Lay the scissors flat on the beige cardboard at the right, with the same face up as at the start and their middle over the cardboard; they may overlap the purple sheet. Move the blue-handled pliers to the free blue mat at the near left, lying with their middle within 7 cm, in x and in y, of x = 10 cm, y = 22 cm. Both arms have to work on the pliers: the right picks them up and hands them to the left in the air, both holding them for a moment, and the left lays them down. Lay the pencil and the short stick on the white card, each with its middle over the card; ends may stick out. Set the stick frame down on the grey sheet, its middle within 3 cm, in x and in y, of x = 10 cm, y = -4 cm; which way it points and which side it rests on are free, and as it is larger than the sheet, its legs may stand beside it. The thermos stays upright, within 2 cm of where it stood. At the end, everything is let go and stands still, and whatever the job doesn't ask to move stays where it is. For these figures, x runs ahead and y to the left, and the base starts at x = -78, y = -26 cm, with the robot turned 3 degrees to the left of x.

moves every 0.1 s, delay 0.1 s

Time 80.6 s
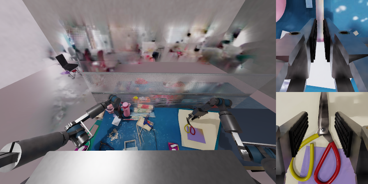C541 R647699367502599515599500488034e642622276 L456711370514599500498500400008e408615301 E500541

L500493500
hold
hold
hold
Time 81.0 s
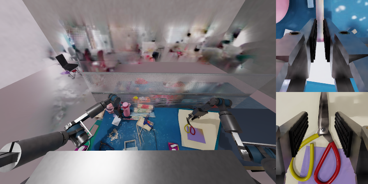C541 R647699367502599515599500488034e642622276 L456708370514599500498500400008e406615301 E500541

L478503500e486504495
L429508501e460509487
L392508501e444509480
L410503499e456505483
L462500498e481501492
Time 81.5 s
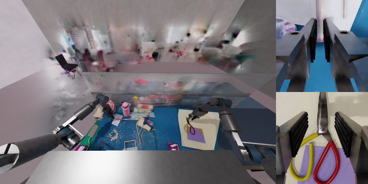C541 R647699367502599515599500488034e642622277 L425711370513599500498500400008e392618296 E500541

L494500499
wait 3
L500501500
L500503500
L500504501
